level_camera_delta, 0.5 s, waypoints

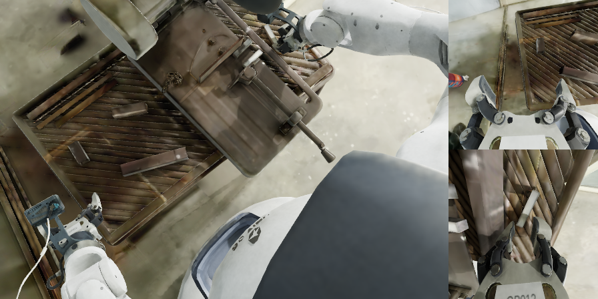R 151 1093 547, -41 88 23, 61 7 79, 33. L -351 987 88, -45 59 67, 84 3 54, 126. Camera 1112, 0 98 22, 100 0 0

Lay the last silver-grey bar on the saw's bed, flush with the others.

R515502504506508495499
